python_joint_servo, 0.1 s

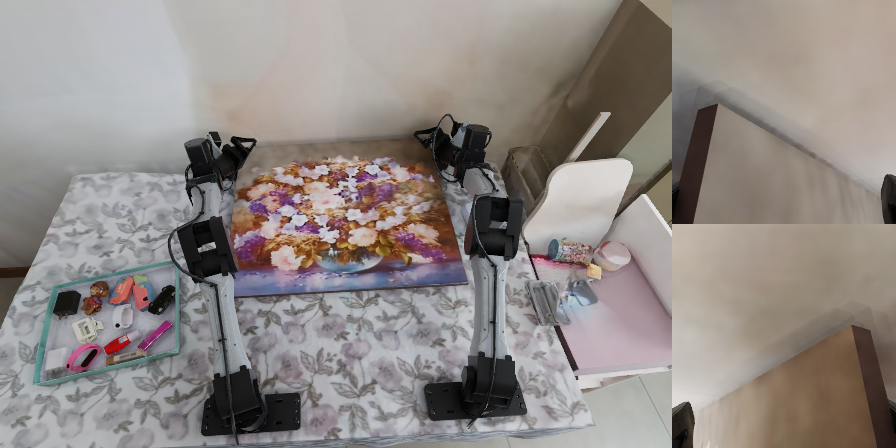R joints -11 164 137 4 -43 48, 709 -253 58, 79 54 -29, 3 -51 -86, 92. L joints 14 170 149 -3 45 -48, 715 287 57, 80 -52 -30, 0 -50 87, 91. Camera -112 47 861, 56 -2 -83, -6 -100 -2
right.servo_j([-0.195, 2.868, 2.387, 0.075, -0.755, 0.833])
right.gripper.move(0.092)
left.servo_j([0.246, 2.970, 2.600, -0.058, 0.777, -0.829])
left.gripper.move(0.091)

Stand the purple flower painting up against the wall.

right.servo_j([-0.204, 2.844, 2.392, 0.142, -0.814, 0.900])
left.servo_j([0.256, 2.949, 2.596, 0.047, 0.835, -0.898])
left.gripper.move(0.092)
